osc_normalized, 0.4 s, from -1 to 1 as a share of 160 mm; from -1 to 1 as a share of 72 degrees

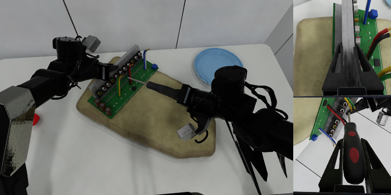R 323 -70 184, 54 73 -41, -12 55 83, 26. L 486 88 107, 50 -70 -52, -63 -70 34, 16. Camera 62 6 646, 48 -4 -88, -7 -100 0

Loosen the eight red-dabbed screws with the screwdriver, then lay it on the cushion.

[0.013, -0.007, 0.010, 0.305, 0.327, -0.172, 1.00, 0.000, 0.000, 0.000, 0.000, 0.000, 0.000, 1.00]
